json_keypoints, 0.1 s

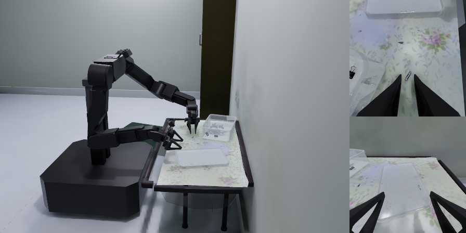R 438 -217 105, 93 1 -37, 2 -100 1, 99. L 487 115 37, 10 -60 -80, -98 -18 0, 27. Camera 598 -1754 828, -12 93 -34, 99 12 0
{"right": {"points": [326.7, -218.8, 149.0, 437.0, -157.4, 104.1, 439.3, -276.6, 105.2]}, "left": {"points": [474.9, 186.7, 132.7, 464.0, 110.8, 37.4, 510.6, 119.1, 37.2]}}

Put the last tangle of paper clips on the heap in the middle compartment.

{"right": {"points": [326.0, -219.3, 146.3, 436.3, -157.9, 101.4, 438.6, -277.1, 102.4]}, "left": {"points": [474.8, 186.9, 132.5, 463.9, 110.7, 37.4, 510.7, 119.2, 37.1]}}
